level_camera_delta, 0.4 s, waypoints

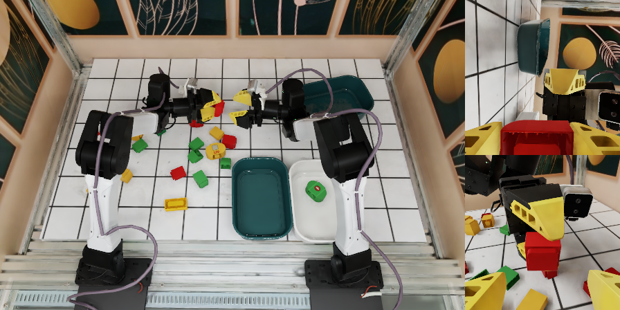R -2 833 624, -98 10 19, 19 5 98, 59. L -60 848 641, 96 18 19, 18 -98 6, 47. Camera 964, -1 88 48, 100 1 0

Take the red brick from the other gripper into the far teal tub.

R479517504492500494501 L500500501502500500456
